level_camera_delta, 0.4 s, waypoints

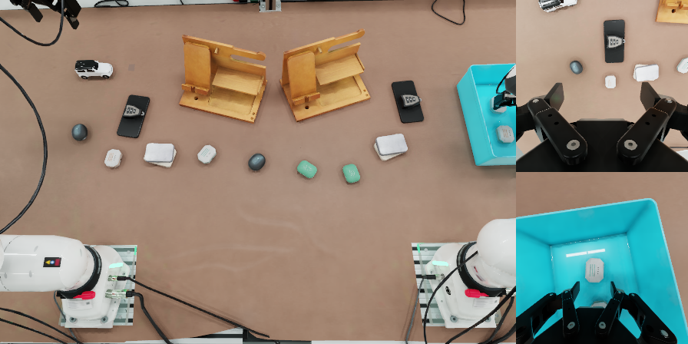R 782 994 548, 4 98 21, 98 -1 -17, 68. L -487 626 585, -6 100 -4, 97 5 -22, 88. Camera 1045, -3 95 32, 100 3 0

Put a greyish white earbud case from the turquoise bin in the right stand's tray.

R501495506502500500499
